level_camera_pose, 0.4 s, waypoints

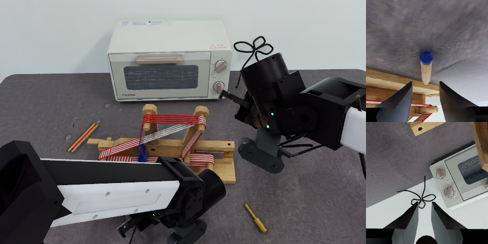R 146 388 443, -1 64 77, -89 -35 28, 14. L -91 562 343, -48 71 52, -74 0 -68, 32. Camera 606, 0 69 73, 100 0 0
R537597361499564577411465528014 L477641336452571552426500432032

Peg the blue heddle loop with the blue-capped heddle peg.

L472648341452571552426500432032
